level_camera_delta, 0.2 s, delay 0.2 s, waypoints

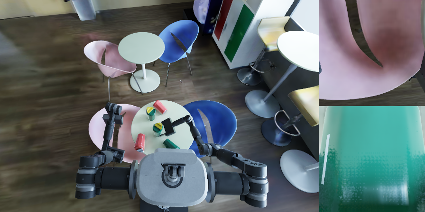R -3 1413 608, -85 47 -24, 27 0 -96, 80. L -366 1292 612, -3 100 -4, 100 3 -4, 80. Camera 1456, 0 85 53, 100 0 0

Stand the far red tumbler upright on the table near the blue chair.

R565469537499517486500 L500500500
